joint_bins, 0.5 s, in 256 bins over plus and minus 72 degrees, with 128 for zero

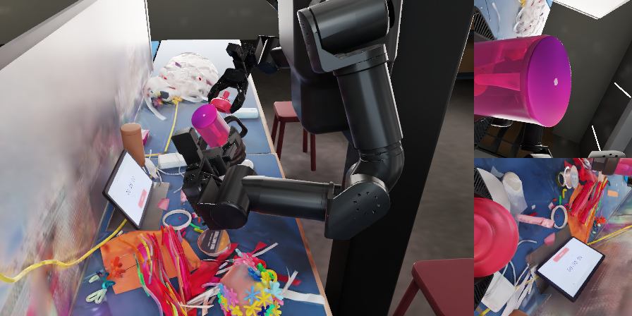R joints 41 -22 -44 -101 -8 -15 84, 202 -405 203, 46 65 -60, 84 -53 7, 79. L joints 12 18 -16 -109 20 18 -83, 215 -47 287, -22 -97 10, -90 24 36, 76. Camera 242 907 765, -7 -86 -50, -100 8 0

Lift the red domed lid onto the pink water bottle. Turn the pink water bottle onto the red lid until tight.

121 132 146 128 101 110 131 95 128 113 131 145 164 142 144 88
